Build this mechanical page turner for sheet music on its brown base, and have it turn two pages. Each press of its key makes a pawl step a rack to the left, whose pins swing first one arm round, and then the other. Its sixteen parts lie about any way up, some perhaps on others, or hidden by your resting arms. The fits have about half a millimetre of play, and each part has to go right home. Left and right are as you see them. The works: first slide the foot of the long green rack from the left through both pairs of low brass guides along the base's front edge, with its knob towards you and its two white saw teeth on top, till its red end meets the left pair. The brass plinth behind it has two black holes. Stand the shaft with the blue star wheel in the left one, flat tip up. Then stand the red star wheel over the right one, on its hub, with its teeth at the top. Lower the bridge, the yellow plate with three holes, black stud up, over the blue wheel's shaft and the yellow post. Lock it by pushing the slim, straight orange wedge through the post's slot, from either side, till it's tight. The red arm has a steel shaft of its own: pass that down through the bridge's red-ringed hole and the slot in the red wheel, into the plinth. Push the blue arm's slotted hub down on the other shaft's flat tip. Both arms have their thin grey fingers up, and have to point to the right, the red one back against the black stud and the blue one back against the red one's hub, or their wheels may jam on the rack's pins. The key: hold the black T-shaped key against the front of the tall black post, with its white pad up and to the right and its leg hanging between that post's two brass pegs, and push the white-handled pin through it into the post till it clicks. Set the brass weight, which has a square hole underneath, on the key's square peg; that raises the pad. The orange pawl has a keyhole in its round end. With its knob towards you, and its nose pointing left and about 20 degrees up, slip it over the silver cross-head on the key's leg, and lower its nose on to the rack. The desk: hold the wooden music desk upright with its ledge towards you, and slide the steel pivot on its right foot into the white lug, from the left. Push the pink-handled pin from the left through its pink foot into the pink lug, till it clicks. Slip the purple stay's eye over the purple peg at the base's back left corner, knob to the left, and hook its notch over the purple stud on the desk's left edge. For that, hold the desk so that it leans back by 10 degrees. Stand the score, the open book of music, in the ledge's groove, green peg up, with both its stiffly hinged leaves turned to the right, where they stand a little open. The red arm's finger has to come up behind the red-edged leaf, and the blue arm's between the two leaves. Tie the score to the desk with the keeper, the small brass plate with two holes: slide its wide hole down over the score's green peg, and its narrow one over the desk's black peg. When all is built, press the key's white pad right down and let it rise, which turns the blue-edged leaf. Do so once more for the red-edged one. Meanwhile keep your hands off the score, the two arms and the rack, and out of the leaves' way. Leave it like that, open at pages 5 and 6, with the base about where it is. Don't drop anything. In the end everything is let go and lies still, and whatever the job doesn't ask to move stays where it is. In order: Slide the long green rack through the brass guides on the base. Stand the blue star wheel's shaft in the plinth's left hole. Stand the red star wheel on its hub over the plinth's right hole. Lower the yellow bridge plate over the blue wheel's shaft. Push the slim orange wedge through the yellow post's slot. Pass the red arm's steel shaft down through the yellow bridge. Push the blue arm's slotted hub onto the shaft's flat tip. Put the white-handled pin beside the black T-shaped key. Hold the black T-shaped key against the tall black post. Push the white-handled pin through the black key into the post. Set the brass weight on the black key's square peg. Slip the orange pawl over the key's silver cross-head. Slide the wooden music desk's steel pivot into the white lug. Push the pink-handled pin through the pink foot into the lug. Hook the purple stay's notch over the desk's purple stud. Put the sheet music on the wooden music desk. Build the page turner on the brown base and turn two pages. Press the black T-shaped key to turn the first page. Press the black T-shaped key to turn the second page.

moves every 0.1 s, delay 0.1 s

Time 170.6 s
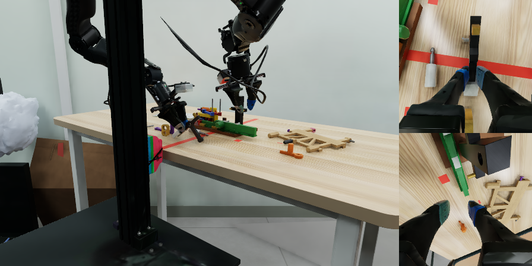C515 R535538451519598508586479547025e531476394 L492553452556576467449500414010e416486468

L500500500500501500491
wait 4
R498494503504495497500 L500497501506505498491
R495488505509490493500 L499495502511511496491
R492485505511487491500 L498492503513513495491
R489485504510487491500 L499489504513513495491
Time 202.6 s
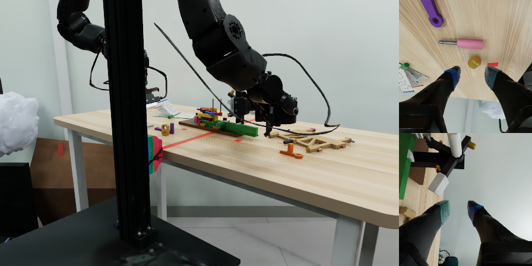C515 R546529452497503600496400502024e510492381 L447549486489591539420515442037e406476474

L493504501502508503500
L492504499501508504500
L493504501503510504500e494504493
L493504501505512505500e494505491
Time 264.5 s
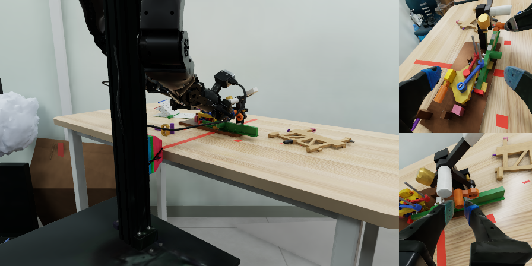C515 R525540460563541566559530425013e486495376 L508536488591530472464524410094e432482475

R501501501
R504501500
R504499498
R503498497
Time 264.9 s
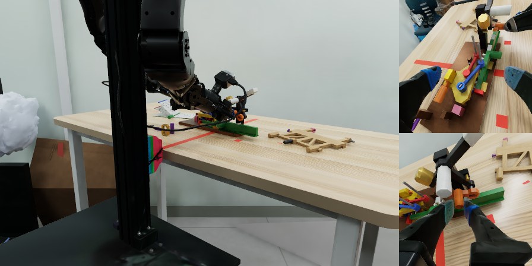C515 R525540460563540566559530425013e486496376 L508536488591530472464524410094e432482475

R501497499
R500495502
R501497503
R503498502
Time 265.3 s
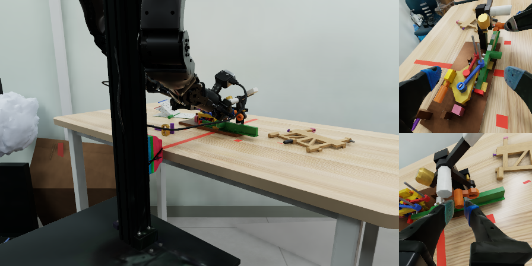C515 R525540460563541566559530425013e486495376 L508536488591530472464524410094e432482475

R504498501
R503498501
R502498501
R502498501
R502498501
R502498501
R501498501
R501498501
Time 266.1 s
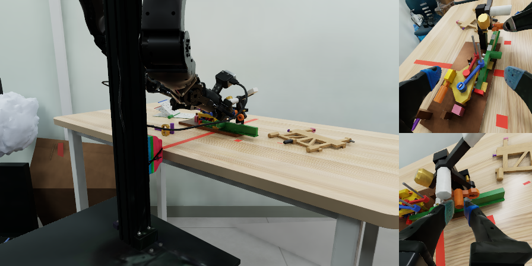C515 R526540460563541566559530425013e487496377 L508536488591530472464524410094e432482475

R501498500
R501498501
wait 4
R500500500501498499490
R500501501501497497490
R501502500501496497490
R502503500501496497490
R502503500500498499490
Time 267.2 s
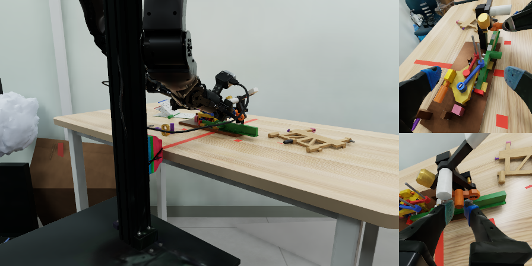C515 R526540461562537570563529428013e487496377 L508536488591530472464524410094e432482475

R502503501
R502502501
R502502501
R502502501
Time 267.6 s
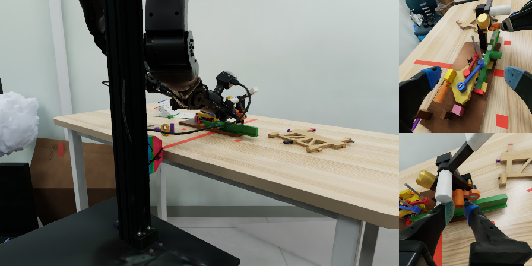C515 R527540462561537570564529429013e488496377 L508536488591530472464524410094e432482475

R502503502
R501503501e507500501
R501502500e507500500
R500500500
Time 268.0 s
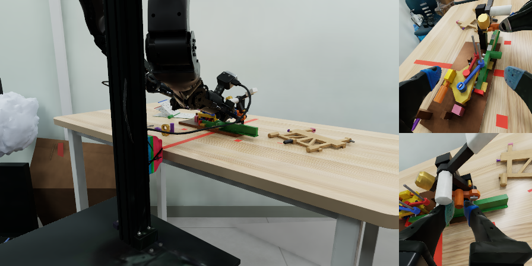C515 R527540462562537570564529429013e489496377 L508536488591530472464524410094e432482475

R500500500
hold
hold
hold
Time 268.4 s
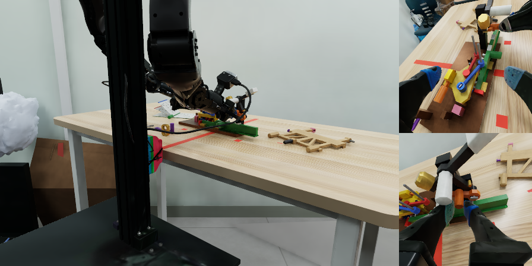C515 R527540462561537570564529429012e490496378 L508536488591530472464524410094e432482475

R500502500497498493490
R499504501493496487490
R499505502489497485490
R499506502488500487490
R499506502488501488490
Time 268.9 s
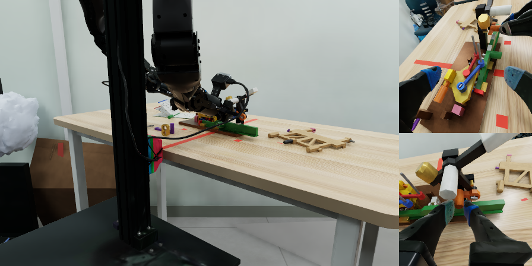C515 R527542462565534568570509429012e491496379 L508536488591530472464524410094e432482475

R498506501487501488490
R498506501487501488490
R498506501487501488490e489501513
R498507500487500488490e478501514
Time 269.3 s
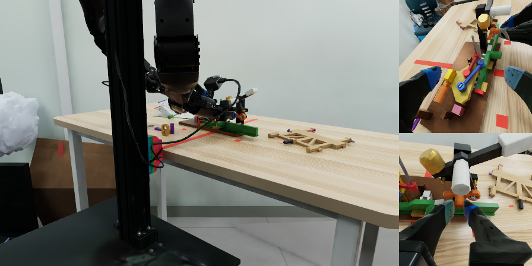C515 R527544462573532561568479430012e489497384 L508536488591530472464524410094e432482475

R499507499487501488490
R499505499493501494490
R498503500
R498503500
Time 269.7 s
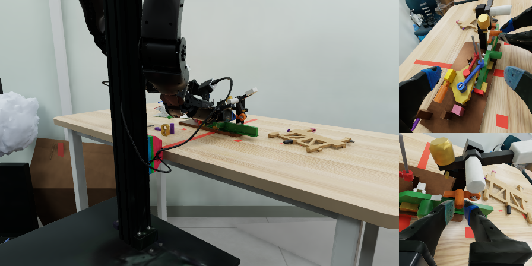C515 R527545462576530557565465432012e484497388 L508536488591530472464524410094e432482475

R498503500
R498502500
R498503500
R498502500
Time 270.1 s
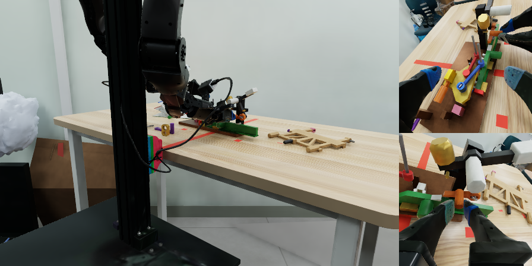C515 R527545462576530557565465432012e484497388 L508536488591530472464524410094e432482475

R499502499
R499502499
R499502499
R499502499
hold
R499501499499500500514
R499501500500500500509
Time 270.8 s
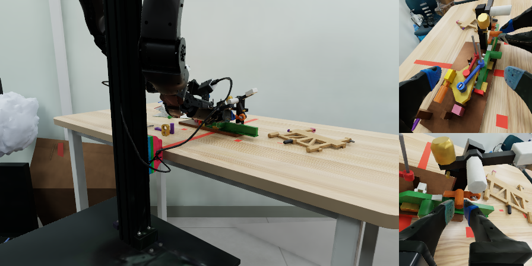C515 R527545462576530557565465432013e484497388 L508536488591530472464524410094e432482475

R500501499500501500506
hold
hold
hold
